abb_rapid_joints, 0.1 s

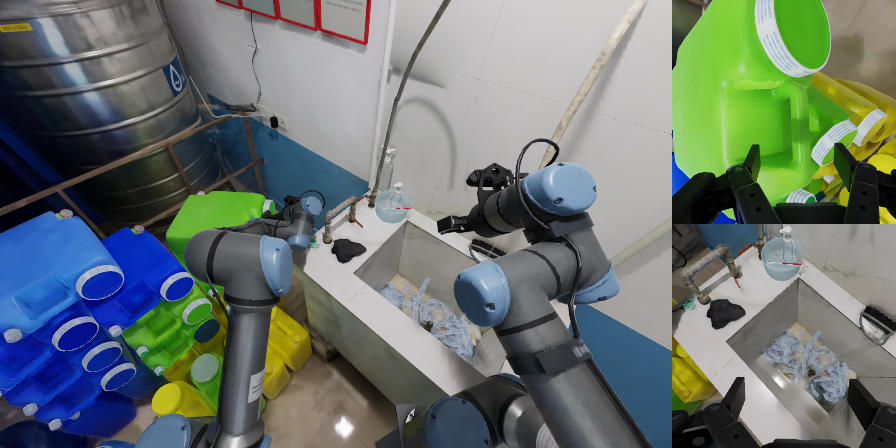R joints -72 -53 -112 -76 82 16, 371 -370 420, 49 0 -87, -2 -100 -1, 88. L joints -102 -138 -83 -35 135 6, 747 203 29, 31 66 -68, -10 -69 -71, 67. Camera -56 -39 939, 66 -4 -75, -5 -100 1
T_ROB_R: MoveAbsJ [-72.3,-53.3,-111.8,-76.4,81.6,15.5], vmax, fine, tool0;
T_ROB_R: g_MoveTo 87.6;
T_ROB_L: MoveAbsJ [-102.0,-138.3,-82.8,-35.1,135.4,6.5], vmax, fine, tool0;
T_ROB_L: g_MoveTo 66.9;

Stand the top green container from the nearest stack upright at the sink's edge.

T_ROB_L: MoveAbsJ [-100.9,-143.8,-80.7,-30.7,139.2,8.9], vmax, fine, tool0;
T_ROB_L: g_MoveTo 52.3;
